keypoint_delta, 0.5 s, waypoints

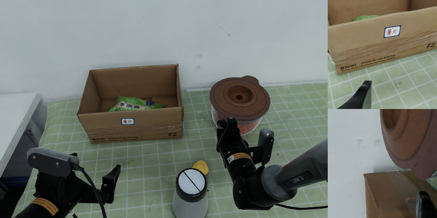R 133 513 402, -8 28 96, 2 96 -28, 19. L -173 441 254, 28 44 86, 95 0 -31, 99. Camera 636, -4 73 68, 100 5 0

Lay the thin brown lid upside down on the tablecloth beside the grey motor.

R509503521502502499502494502 L500500500504500499496500501
